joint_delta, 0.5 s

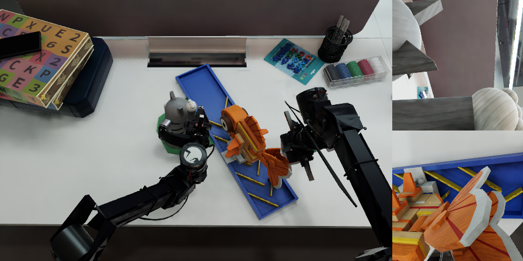R joints 12 96 94 -74 -9 85, 343 -206 175, 17 20 -96, -94 -27 -22, 0. L joints -46 111 65 46 -41 -82, 455 7 199, 100 -7 -4, 3 -13 99, 0. Camera 5 1 938, 47 2 -88, 0 -100 -2

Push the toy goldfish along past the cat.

R485544552490501481500
